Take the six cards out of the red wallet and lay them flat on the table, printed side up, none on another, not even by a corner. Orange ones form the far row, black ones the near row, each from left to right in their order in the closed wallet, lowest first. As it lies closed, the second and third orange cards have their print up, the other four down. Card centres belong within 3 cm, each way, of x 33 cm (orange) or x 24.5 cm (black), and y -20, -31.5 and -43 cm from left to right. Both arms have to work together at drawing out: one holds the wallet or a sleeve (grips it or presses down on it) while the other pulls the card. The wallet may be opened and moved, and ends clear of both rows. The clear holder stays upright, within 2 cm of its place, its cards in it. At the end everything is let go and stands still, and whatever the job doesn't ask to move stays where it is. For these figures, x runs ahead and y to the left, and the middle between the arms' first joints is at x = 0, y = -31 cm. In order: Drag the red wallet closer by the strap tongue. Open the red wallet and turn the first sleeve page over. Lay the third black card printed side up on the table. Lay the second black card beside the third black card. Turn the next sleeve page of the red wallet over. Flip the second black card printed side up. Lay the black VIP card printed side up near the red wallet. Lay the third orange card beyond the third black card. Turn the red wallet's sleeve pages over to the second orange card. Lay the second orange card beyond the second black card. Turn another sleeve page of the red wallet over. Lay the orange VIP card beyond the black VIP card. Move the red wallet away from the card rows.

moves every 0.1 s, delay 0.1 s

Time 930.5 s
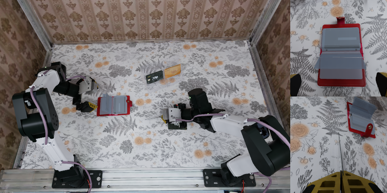C560 R513721350416552517493459591001 L441716375572569508507504400093

R499491500555479495500 L513492496494499487500
R498491500555479496500 L513492496494499487500
R498492499555480496500 L513492496494498487500
R497498499549482497500 L513492496494498487500
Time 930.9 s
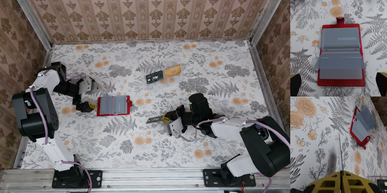C560 R513723349416549523472424559001 L441716375572569508506505400093

R494505500544485497500 L513492496494498487500
R494508501532489499500 L512492496494498487500
R495506502524493500500 L513492496494498487500
R497498503517496503500 L512492496494498487500
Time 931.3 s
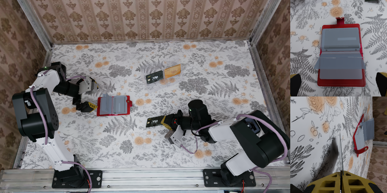C560 R512728349415546526460412526001 L441716375572569508506505400093

R498498502512498503500 L513492496494498487500
R499497500508499503500 L512492496494498487500
R500495499505499503500 L512492496494498487500
R501495498504499503500 L512493496494498487500
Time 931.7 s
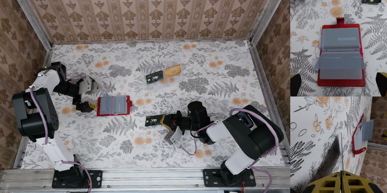C560 R511729350414543529460410517000 L441716375572569508506505400093

R501495497503499503500 L512493496494498487500
R501496497502499503500 L512493496494498487500
R501496496502499502500 L512493496494498487500
R502497496 L512492496494498487500
